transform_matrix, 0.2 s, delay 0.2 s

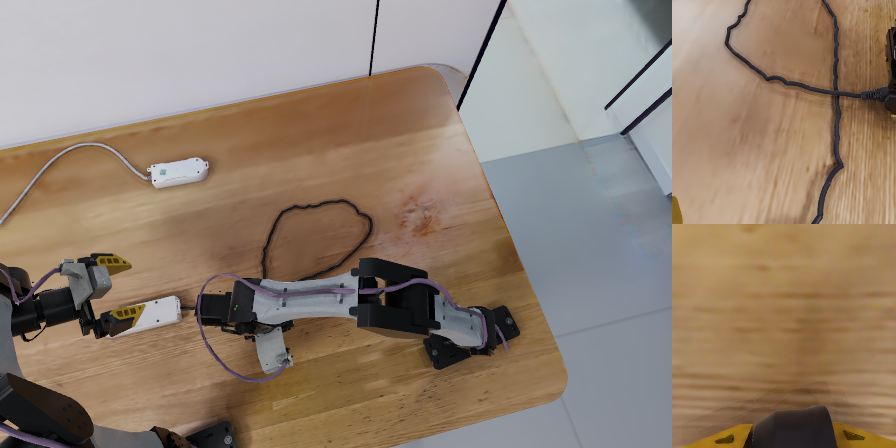R 179 76 26, 0 -1 -100, 5 100 -1, 24. L 299 273 202, 9 -86 -50, -99 -11 1, 80. Camera 8 -5 942, 34 -13 -93, -36 -93 0
right matrix: -0.999 0.047 0.005 0.179 0.047 0.999 -0.012 0.076 -0.005 -0.012 -1.000 0.026; gripper: 0.024
left matrix: 0.065 -0.994 0.087 0.299 -0.496 -0.108 -0.862 0.273 0.866 0.013 -0.500 0.202; gripper: 0.080

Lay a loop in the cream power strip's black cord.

right matrix: -1.000 0.020 0.001 0.158 0.020 1.000 -0.008 0.066 -0.001 -0.008 -1.000 0.017; gripper: 0.000
left matrix: 0.083 -0.994 0.077 0.296 -0.493 -0.108 -0.863 0.272 0.866 0.034 -0.499 0.203
